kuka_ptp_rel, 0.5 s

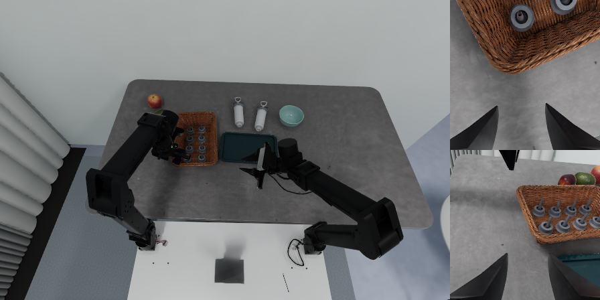R joints 29 70 39 -2 -39 -33, 248 -45 176, 24 87 -43, 97 -20 15, 34. L joints -15 88 75 -71 1 7, 278 229 144, 9 -3 -100, -35 -94 0, 39. Camera -185 22 953, 54 0 -84, 2 -100 1

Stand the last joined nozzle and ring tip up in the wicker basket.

END
